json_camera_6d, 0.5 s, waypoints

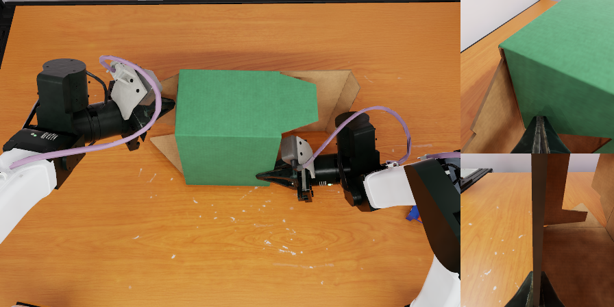R 60 40 839, -97 9 23, 2 -91 42, 3. L -107 -82 765, 78 -26 57, 51 79 -34, 0. Camera 850, -2 -40 -92
{"right": {"position": [0.060, 0.040, 0.839], "rotation": [-0.242, -0.410, -0.879, 0.018, -0.908, 0.419], "gripper": 0.003}, "left": {"position": [-0.107, -0.082, 0.765], "rotation": [0.354, -0.559, -0.749, 0.513, 0.786, -0.345], "gripper": 0.000}}

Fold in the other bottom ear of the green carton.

{"right": {"position": [0.060, 0.040, 0.839], "rotation": [-0.242, -0.410, -0.879, 0.017, -0.908, 0.419], "gripper": 0.000}, "left": {"position": [-0.169, -0.051, 0.773], "rotation": [0.378, -0.534, -0.756, 0.488, 0.809, -0.327], "gripper": 0.000}}
